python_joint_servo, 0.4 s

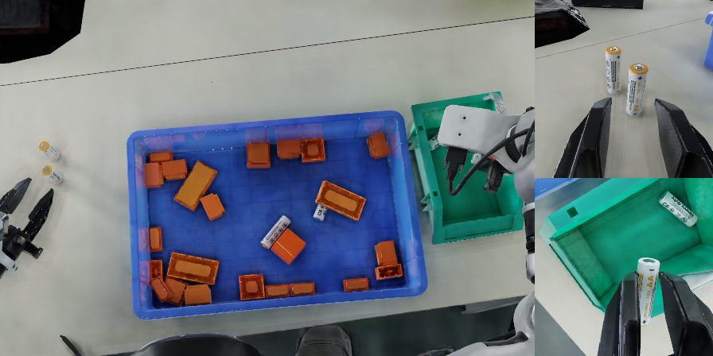R joints -72 -85 65 26 17 15 79, 292 -335 109, 13 10 -99, 92 -37 9, 14. L joints -23 67 -61 31 -80 -42 -32, 324 244 38, 84 -50 -21, -51 -86 0, 29. Camera 75 -42 932, 26 -2 -97, -9 -100 0
right.servo_j([-1.258, -1.485, 1.133, 0.460, 0.290, 0.255, 1.377])
right.gripper.move(0.014)
left.servo_j([-0.396, 1.168, -1.061, 0.541, -1.391, -0.734, -0.560])
left.gripper.move(0.029)

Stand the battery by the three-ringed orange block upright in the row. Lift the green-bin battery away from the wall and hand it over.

right.servo_j([-1.265, -1.485, 1.142, 0.464, 0.294, 0.254, 1.375])
right.gripper.move(0.000)
left.servo_j([-0.333, 1.309, -1.045, 0.368, -1.427, -0.757, -0.520])
left.gripper.move(0.030)
